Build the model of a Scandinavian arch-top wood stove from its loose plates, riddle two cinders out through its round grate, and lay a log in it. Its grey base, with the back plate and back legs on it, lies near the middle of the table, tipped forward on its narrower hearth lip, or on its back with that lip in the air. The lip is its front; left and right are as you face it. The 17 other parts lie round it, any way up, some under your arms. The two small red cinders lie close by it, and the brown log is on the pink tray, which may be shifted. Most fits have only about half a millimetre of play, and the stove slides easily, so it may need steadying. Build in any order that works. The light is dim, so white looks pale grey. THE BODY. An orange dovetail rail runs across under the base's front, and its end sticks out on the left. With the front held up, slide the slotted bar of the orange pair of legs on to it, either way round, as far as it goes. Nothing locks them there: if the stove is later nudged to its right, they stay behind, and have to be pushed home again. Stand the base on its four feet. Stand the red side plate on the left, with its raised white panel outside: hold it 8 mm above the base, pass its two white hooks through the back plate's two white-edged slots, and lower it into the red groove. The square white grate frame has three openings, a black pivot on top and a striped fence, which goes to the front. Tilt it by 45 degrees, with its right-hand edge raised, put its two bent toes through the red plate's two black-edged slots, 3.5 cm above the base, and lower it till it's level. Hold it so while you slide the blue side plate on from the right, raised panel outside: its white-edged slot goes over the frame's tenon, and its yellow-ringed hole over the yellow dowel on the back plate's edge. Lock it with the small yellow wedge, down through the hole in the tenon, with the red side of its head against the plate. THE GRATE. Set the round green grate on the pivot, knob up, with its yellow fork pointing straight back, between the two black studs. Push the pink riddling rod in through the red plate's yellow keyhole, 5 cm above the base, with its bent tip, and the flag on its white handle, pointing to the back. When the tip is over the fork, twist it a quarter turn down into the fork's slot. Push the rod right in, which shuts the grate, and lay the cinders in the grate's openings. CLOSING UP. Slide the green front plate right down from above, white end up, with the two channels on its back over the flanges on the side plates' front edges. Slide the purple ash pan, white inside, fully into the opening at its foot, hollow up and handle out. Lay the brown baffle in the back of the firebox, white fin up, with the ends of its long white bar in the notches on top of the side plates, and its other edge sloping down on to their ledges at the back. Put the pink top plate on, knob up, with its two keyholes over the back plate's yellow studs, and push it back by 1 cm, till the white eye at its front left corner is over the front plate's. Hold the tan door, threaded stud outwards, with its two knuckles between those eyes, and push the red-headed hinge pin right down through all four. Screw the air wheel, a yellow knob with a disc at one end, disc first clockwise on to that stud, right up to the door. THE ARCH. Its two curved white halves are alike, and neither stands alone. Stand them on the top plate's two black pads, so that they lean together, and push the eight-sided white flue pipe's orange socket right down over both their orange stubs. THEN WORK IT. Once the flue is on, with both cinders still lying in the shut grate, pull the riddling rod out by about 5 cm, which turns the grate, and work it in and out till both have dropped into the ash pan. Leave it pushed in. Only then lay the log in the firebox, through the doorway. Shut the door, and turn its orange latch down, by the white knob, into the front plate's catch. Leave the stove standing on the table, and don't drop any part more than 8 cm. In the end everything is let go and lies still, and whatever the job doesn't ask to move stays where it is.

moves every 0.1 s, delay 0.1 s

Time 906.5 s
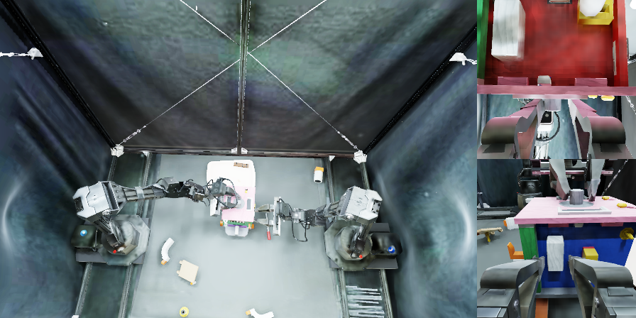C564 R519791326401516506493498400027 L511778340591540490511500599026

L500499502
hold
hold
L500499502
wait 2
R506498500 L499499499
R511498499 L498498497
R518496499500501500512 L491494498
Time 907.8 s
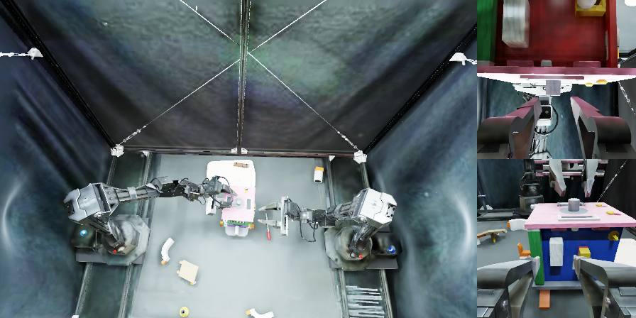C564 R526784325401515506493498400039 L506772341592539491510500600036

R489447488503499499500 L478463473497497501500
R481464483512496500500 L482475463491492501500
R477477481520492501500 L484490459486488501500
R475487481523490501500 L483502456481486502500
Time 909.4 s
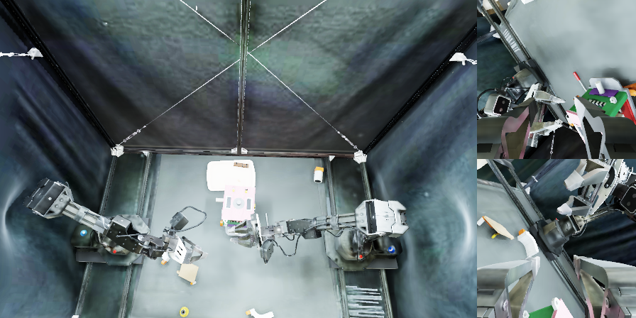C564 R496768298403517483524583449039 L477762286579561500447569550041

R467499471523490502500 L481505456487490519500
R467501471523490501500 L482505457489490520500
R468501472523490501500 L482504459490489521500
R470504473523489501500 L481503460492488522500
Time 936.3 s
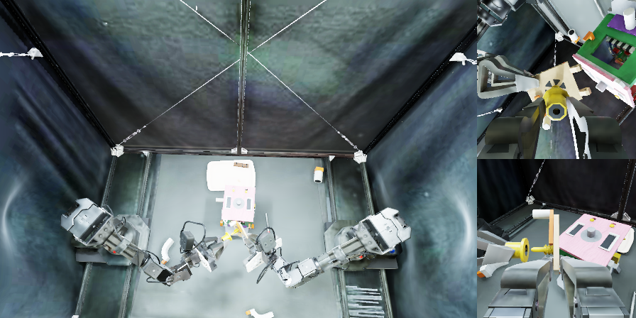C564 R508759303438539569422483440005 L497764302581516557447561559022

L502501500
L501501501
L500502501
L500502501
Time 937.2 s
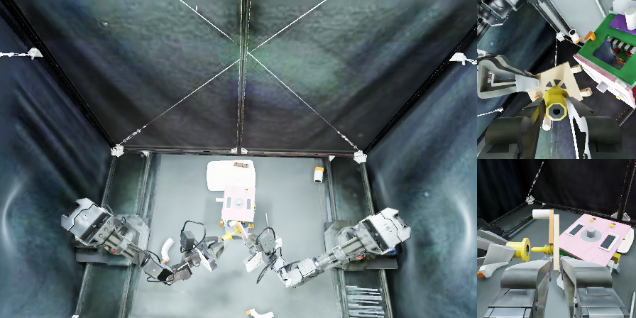C564 R508759303439539569422483440005 L497764302581515557447561559022

L510501503
L510500503
L510499503
L511499503
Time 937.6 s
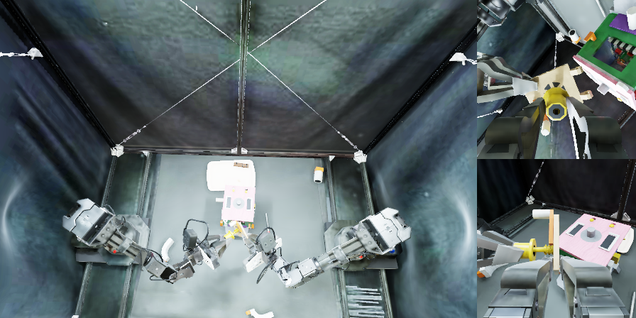C564 R508759303439539569422483440005 L499765304581516557447561559022

L508500502
L508499502
L509499502
L508499501
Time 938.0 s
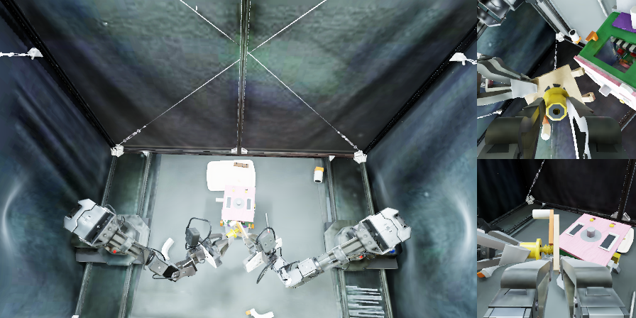C564 R508759303439539569422483440005 L501765305581516557447561559022

L506498500
L504498499
L502499500
L500499501500499500490
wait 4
L501500500509502507490
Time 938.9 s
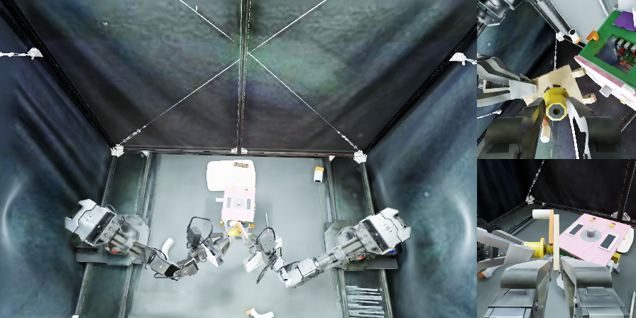C564 R508759303439539569422483440005 L502765306581516557447561559022

L502500501517503513490
L503500502530505523490
L504501502540507531490
L504500502545508534490
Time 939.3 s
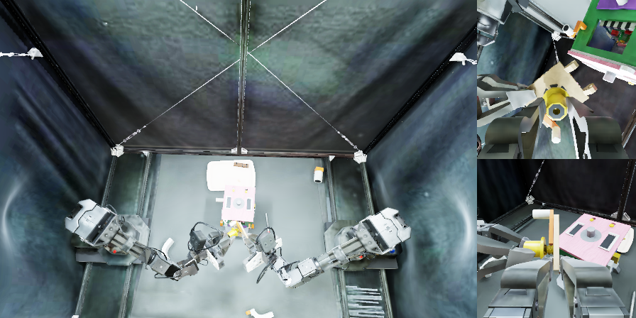C564 R508759303439539569422483440005 L502764307580516557441528575022

L504500501546508534490
L504500501546508534490
L503499501546508534490
L504499500546508534490
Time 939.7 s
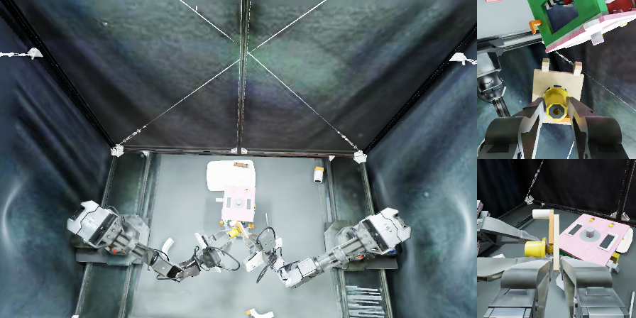C564 R508759304439539569422483440005 L502762308579518558454454576021

L504499499546509534490
L504499499545509534490
L504499498545509533490
L504500498545509533490
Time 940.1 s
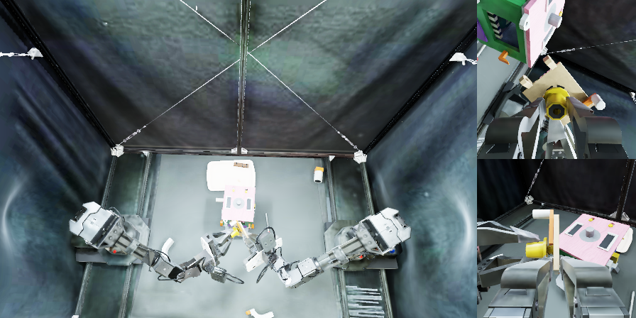C564 R508759304439539569422483440005 L503760308578517560501403526021

L504500498546509534490
L504500498546510534490
L504500498546510534490
L504501498546510534490
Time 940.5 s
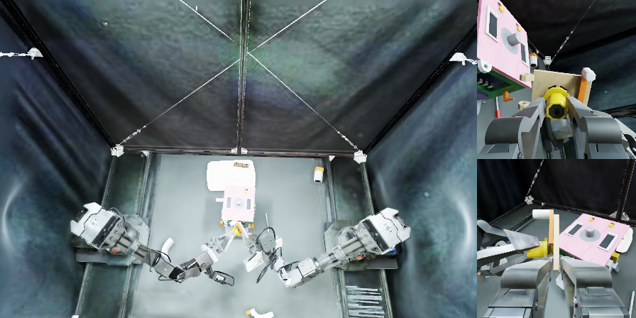C564 R508759303439539569422483440005 L505759306577516561544417466021

L504501498546510534490
L504502498546510535490
L503502498546510534490
L503502499546510534490
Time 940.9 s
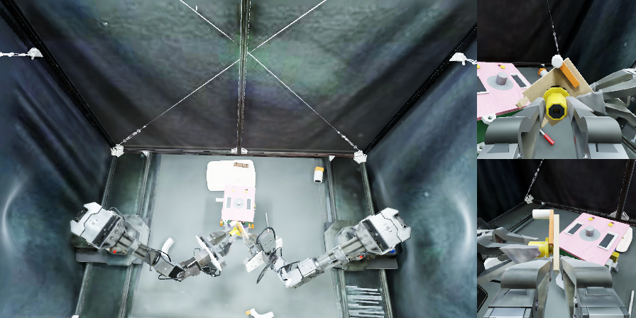C564 R509759303439539569422483440005 L506760305578514561562470428021

R499498500 L503502499546510535490
R499498501 L502502499546510535490
L502502500546509535490
R498499501 L501502500546509535490
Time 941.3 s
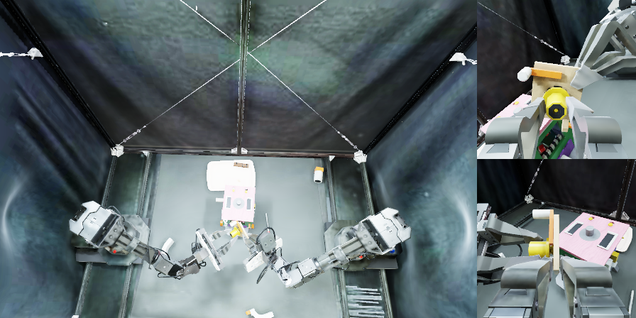C564 R509759303439539569422483440005 L507762304579513560546553428021

L501503501546509535490
L501503501546509535490
L500503501546509535490
L500502502546509535490
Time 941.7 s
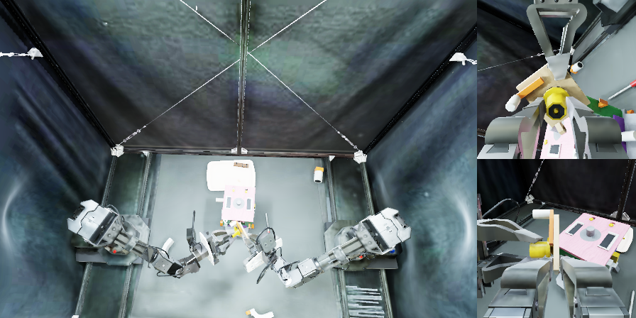C564 R508759303439539569422483440005 L506764304580513558509594466021

L501502502546508535490
L501502503538506529490
L502502503528505522490
L502502502514502512490
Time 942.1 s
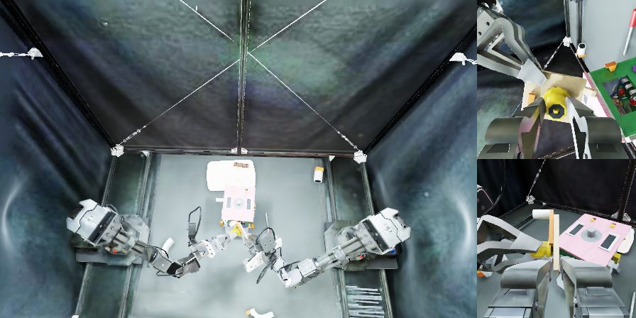C564 R508759303438539569422483439005 L505765306581514557469593521021

L501502503505500505490
L502501501
L502501501
L501501501
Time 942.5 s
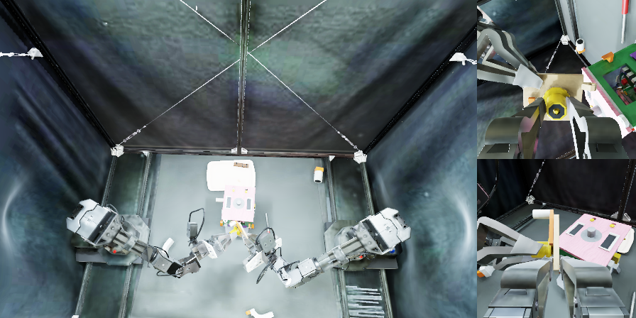C564 R508759303438539569422483440005 L505765306581515557463588529021

L502501501
L502501501
L502501502
L502502501
L502501501
L501502501
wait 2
L501501501500500500515
L501501501500500500515
L501501501500500500512
hold
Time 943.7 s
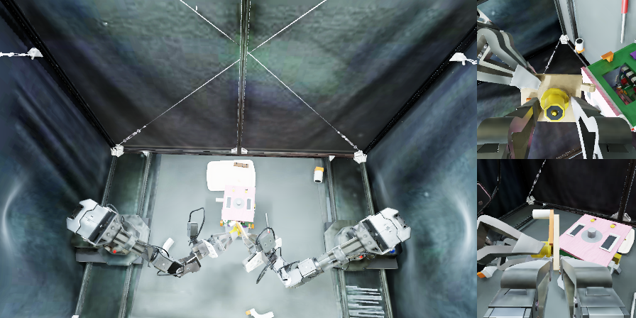C564 R508758303438538569422483440005 L505765307580515557463588529035

hold
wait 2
L500500498491499493500
L500499498482497486500
L499500498469495477500
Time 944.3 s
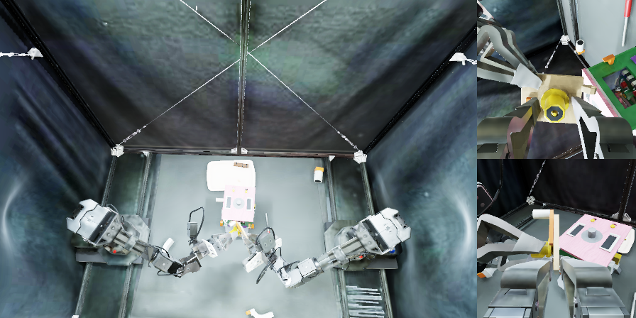C564 R508758303438538569422483440005 L506765306581515557470594518035

R501502500 L499500498459493470500
L498501499455492467500
L498502499454492466500
L498503499454492466500
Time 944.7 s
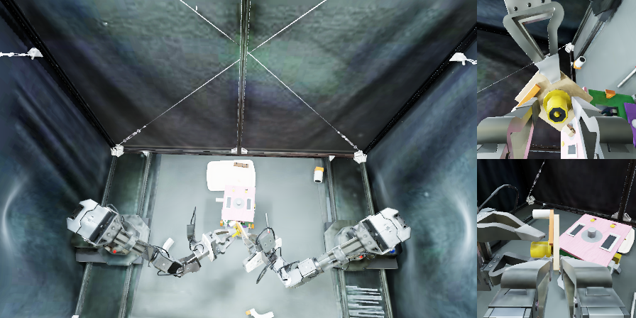C564 R508758303438539569422483440005 L507764305580514558513591461035

L497504500454492466500
L497504499454493466500
L497504499454493466500
L497504499453492466500
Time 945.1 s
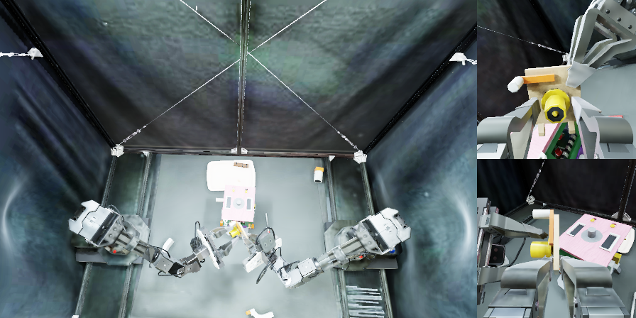C564 R508758303438539569422483440005 L508762305579513559548547426035

L498503499453492466500
L498502498453492465500
L498501496452492464500
L499499496452492464500
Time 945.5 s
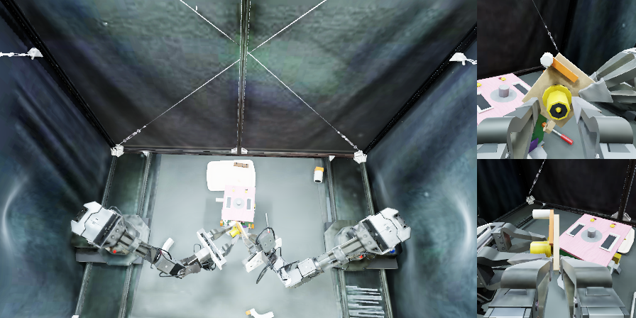C564 R508758303438539569422483440005 L507761306578514561562474426035

L500498496452492464500
L500499496451492463500
L500499496451492463500
L500498497451492463500
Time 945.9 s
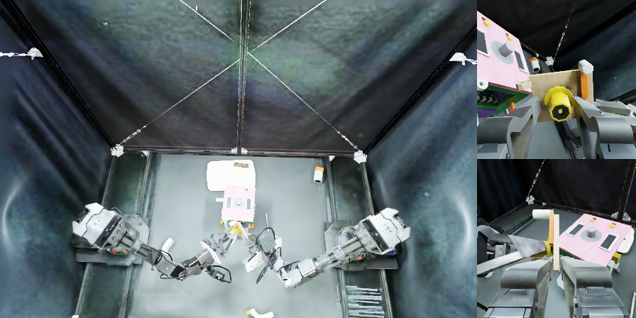C564 R508759303439539569422483440005 L506761308578516560537410475035

L500498498451491464500
L500498497451491464500
L500498497451491463500
L499497498450491463500
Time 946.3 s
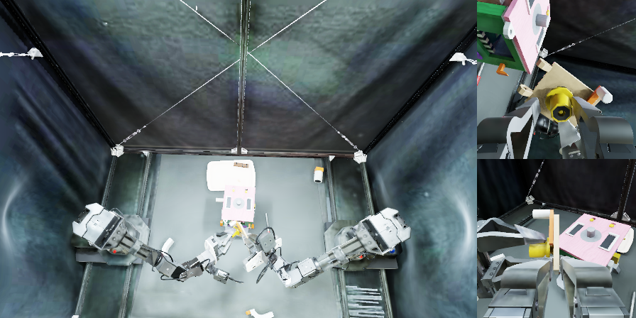C564 R508759303439539569422483440005 L505761309578517560498404529035

L499496498451492463500
L499495498451492463500
L499494498450491463500
L499495498450491463500
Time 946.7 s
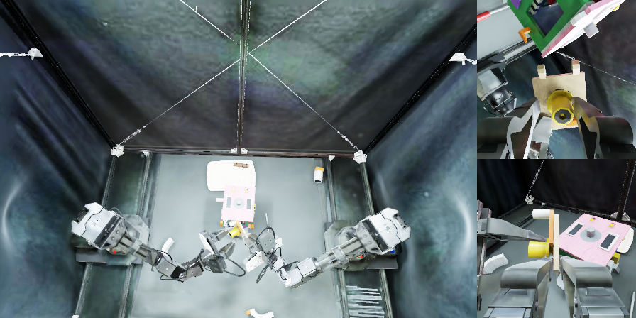C564 R508759303439539569422483440005 L504764309579517559452458577035

L499495499451491463500
L499494500460493469500
L499495501469495476500
L498496501483497487500
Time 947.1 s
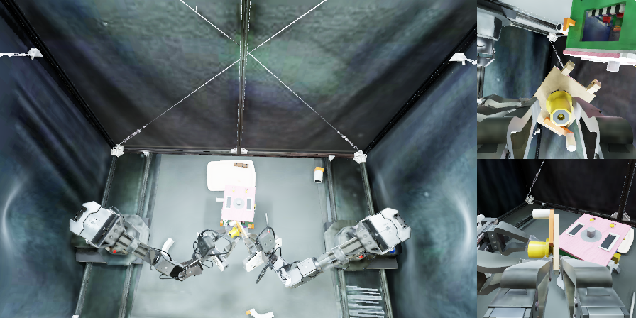C564 R508759303439539569422483440005 L505765307580516558440523577035

L497498502493499495500
L497498502
L497498502
L497499502
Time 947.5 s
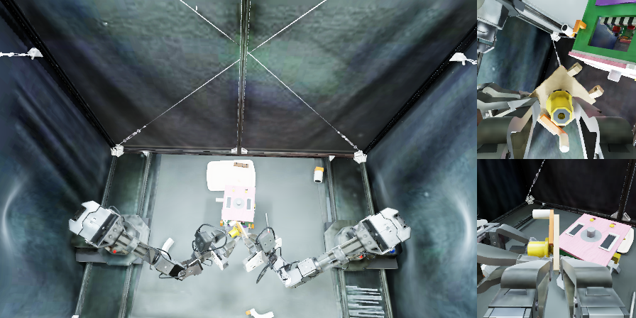C564 R508759303439539569422483440005 L505765307580517557440529575035

L497498502
L497498502
L497498502
L497498502
L497499502
L498498502
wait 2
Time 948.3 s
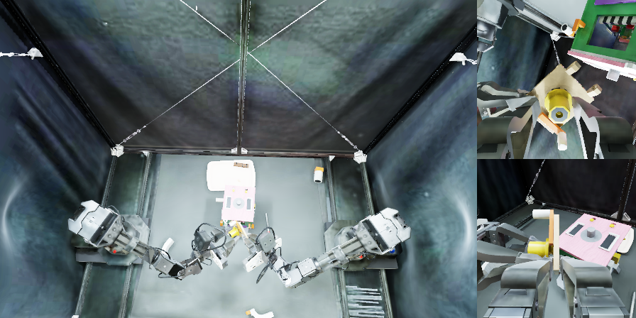C564 R508759303439539569422483440005 L504765308580516557440530574035

L499499500500500500465
L499499501500500500465
L500499499500500500479
L500499499500500500479
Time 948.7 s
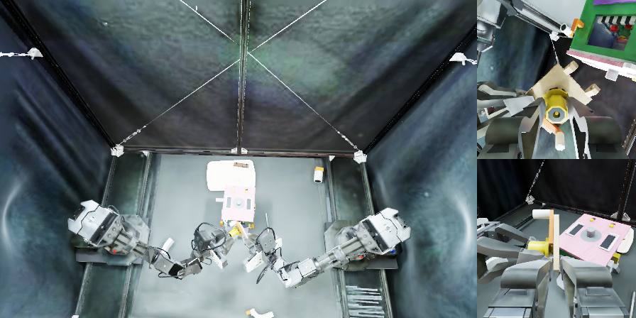C564 R508759303439539569422483440005 L504765308580517558440530574021

L500499499500500500479
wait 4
L501499499509502506490
L501498500517503512490
L502498500530506522490
L502499500539507529490
L503500499544508532490
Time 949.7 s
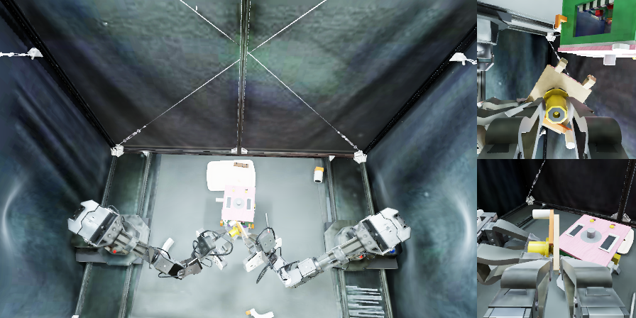C564 R508758303438538569422483440005 L503763309580517558443487581021

L503500499545508533490
L503500498545508533490
L503500498544508532490
L504500498544508532490
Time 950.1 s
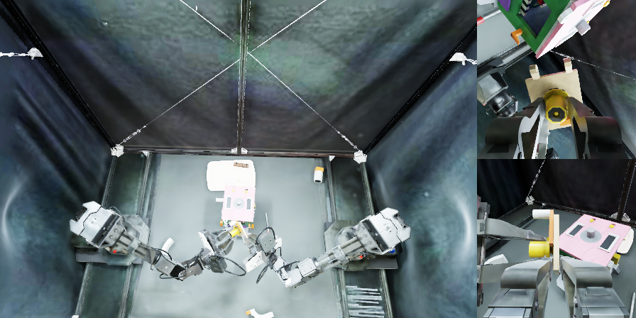C564 R508759303439538569422483440005 L504761310578518560473423558021

L504500497545509533490
L504500497544509533490
L503501497544509532490
L503501497544509532490
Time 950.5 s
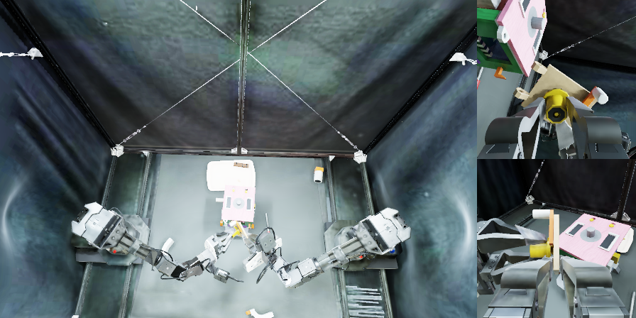C564 R508759303439539569422483440005 L505760309577517561517402505021

L503501497545510533490
L503502498537508527490
L502503497528506520490
L502503497515504511490
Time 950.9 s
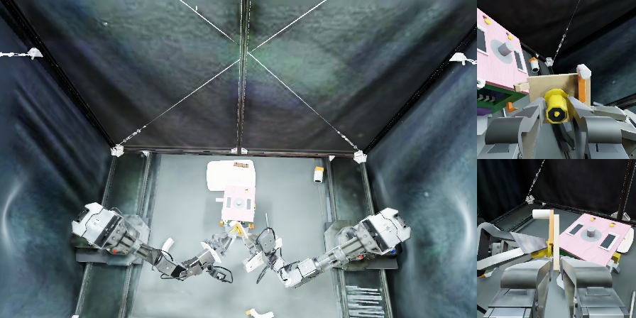C564 R508759303439539569422483440005 L507759307578515561548423458021

L502503498506503504490
L501504498
L502503498
L501503497
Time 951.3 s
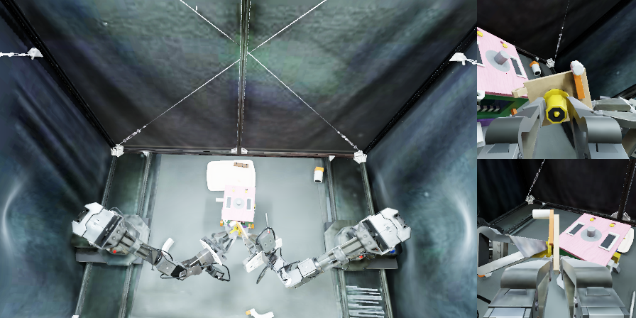C564 R508759303439539569422483440005 L507759307578515561550427453021

L501503497
L501503497
L502503498
L502503499
L501503498
L501503498
L501502498
L501503498
L501502498
L501502498508502507490
L501501499517504513490
L502501499530506523490
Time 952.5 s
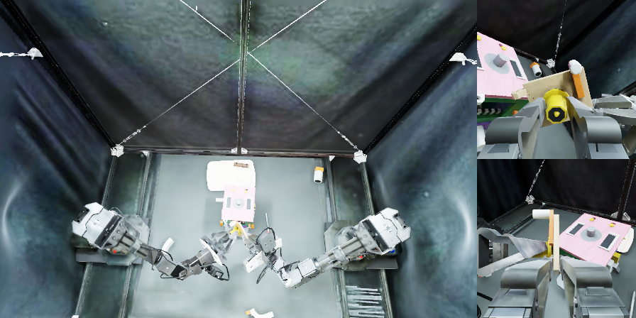C564 R508759303439539569422483440005 L507760307578514561554437445021

L502501499539508530490
L502502498543509533490
L502502498544509533490
L502502498544509533490
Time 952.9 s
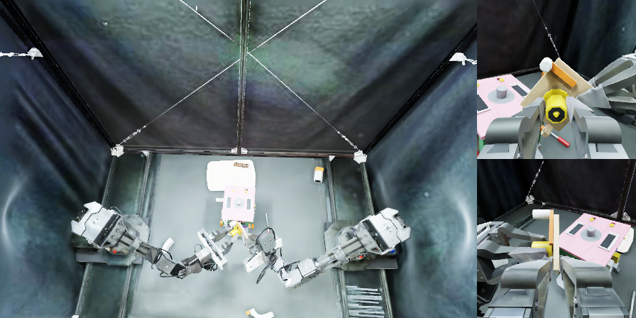C564 R508759303439539569422483440005 L508761306579513560561499421021

L501502498544509534490
L501502498544508534490
L501503498544508534490
L501503499545508534490
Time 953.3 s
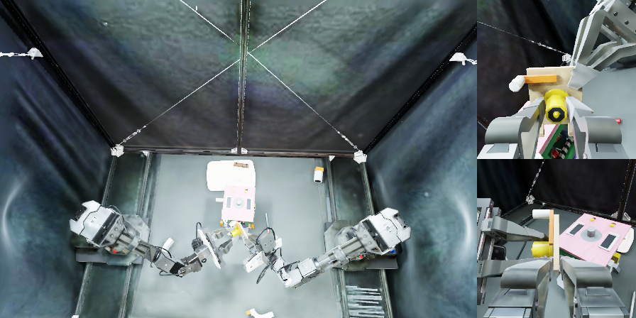C564 R508759303438539569422483440005 L508763305580513559537566435021

L501504499545508534490
L501503500544508534490
L501503501544508534490
L501503501536506528490
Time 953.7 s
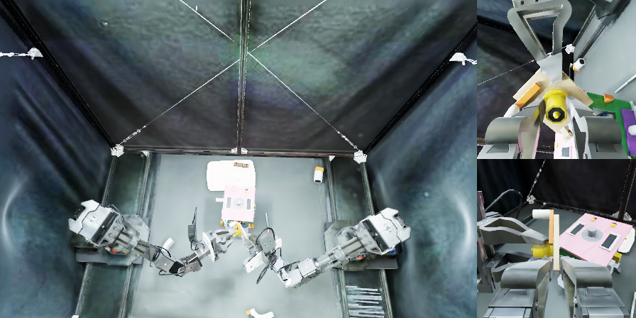C564 R508759303438539568422483439005 L508765306580513558500597477021

L501502501527505521490
L501502499515503512490
L501502499506501505490
L501502499
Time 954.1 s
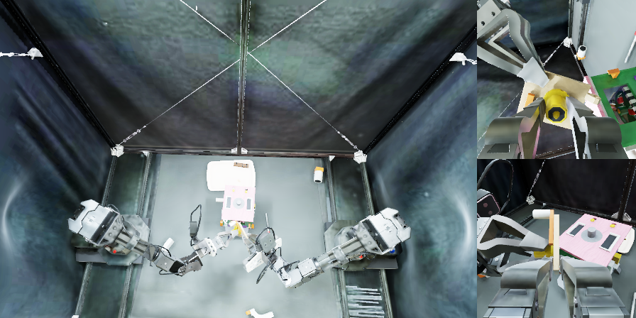C564 R508759303438538569422483440005 L507765307580514558477597508021

hold
L501502499
hold
L501502499
hold
L501502499
L501502499
hold
L501502500
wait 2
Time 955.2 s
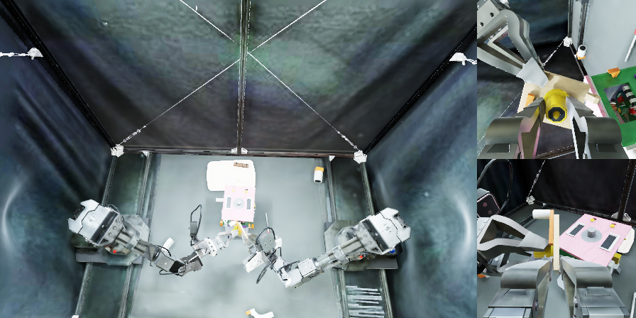C564 R508759303438538569422483440005 L507765307580514558477597508021

L501502499
hold
L500502499
L500502500
L500502499
hold
L500501500505501504490
L500501500510502507490
L500501500517503512490
L501501500522504516490
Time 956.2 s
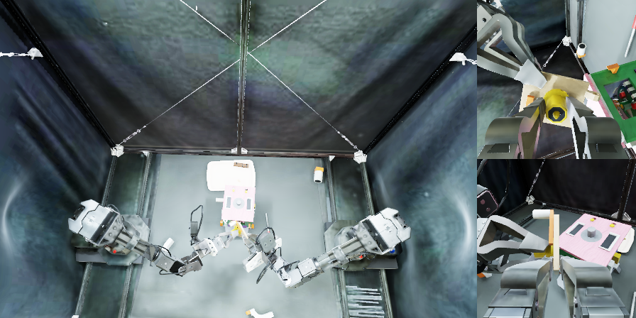C564 R508759303439539569422483440005 L507765307580514558470593519021

L501501500521504516490
L500502499517503513490
L500503499510502508490
L500504498505501504490
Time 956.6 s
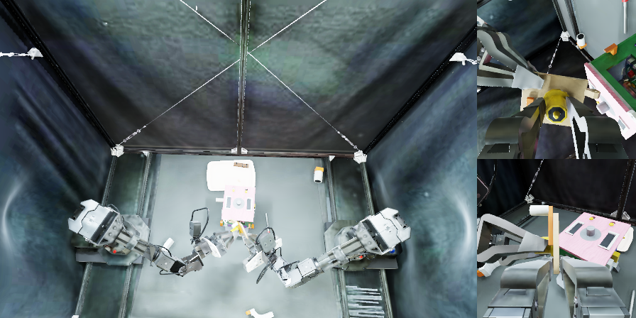C564 R508759303439539569422483440006 L507764308580514558458582539021

L500505498502501503490
L500505498
L500506498
L500505498
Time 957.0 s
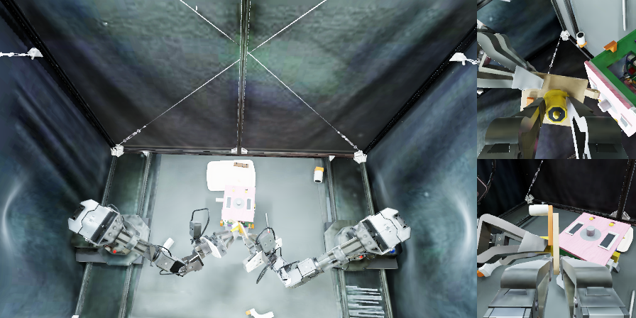C564 R508759303439539569422483440005 L507764308580514558457581539021

L500505498
L500505498
L500505498
L500506498
L500505498
L500505498
L500506498
L500506498
R500499500500500500514 L500505498
R500499499500500500513 L500506498
